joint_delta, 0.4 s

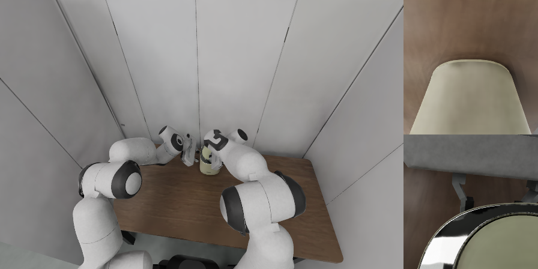R joints 30 9 -21 -126 52 137 -72, 561 -102 151, 15 52 -84, 99 -8 13, 0. L joints 11 30 -31 -108 -37 136 -29, 600 -19 109, -6 -65 -76, 100 -8 -1, 53. Camera -74 -61 1019, 69 1 -73, 0 -100 -1

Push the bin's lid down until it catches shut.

R498515500511502496498500 L500497501491502511500499
